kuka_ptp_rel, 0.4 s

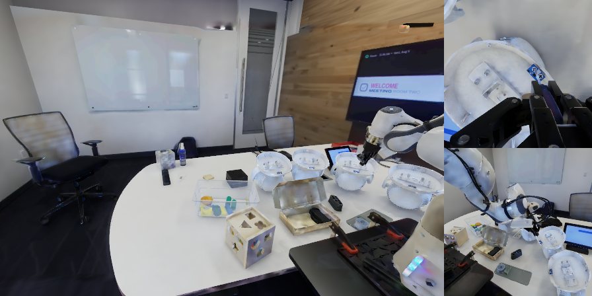R joints -102 50 62 -120 -90 145 17, 490 -412 250, 29 -29 -91, 2 95 -30, 14. Camera -150 634 655, 89 -29 -35, -29 -96 3

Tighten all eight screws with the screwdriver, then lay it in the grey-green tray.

PTP_REL {A1 0.07, A2 -0.29, A3 -0.13, A4 -0.23, A5 -0.11, A6 0.04, A7 44.98}
GRIP(0.0)
